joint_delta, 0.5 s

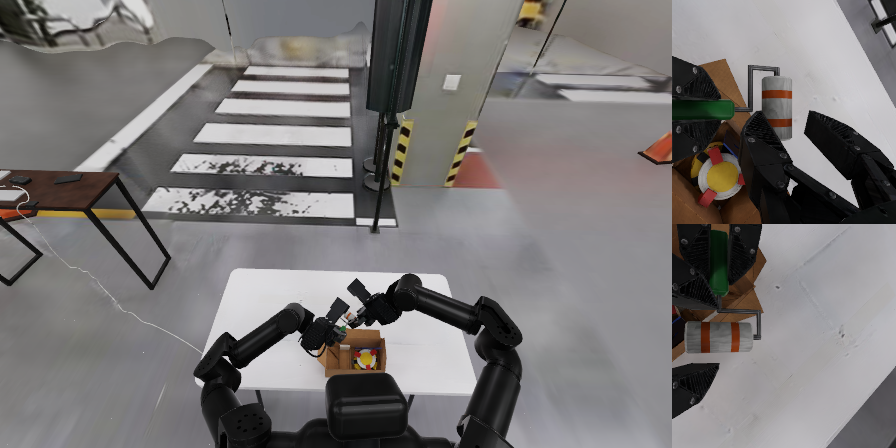R joints -93 -37 89 -103 -117 61 -32, 457 -23 257, 28 32 -90, 77 -64 1, 52. L joints -50 39 -49 -117 120 69 67, 411 35 230, 40 -34 -85, -64 -77 1, 19. Camera -52 58 1299, 70 1 -71, 3 -100 2

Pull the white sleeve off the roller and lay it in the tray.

R519504508506529490515489 L500500500500500500500488
